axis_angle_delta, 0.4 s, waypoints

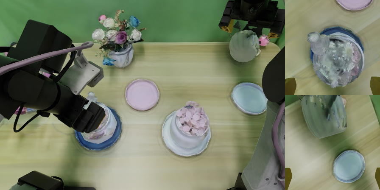R 434 -281 178, 11 -35 -93, -46 -85 26, 93. L 197 157 159, 27 -16 -95, -53 -85 -1, 82. Camera 1 2 589, 48 2 -88, 3 -100 -1

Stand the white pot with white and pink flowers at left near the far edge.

right position: 0.0 0.0 0.0; gripper: 9.4
left position: -0.3 0.0 -0.1; rotation: 0.21 0.83 0.51 0.6; gripper: 8.2
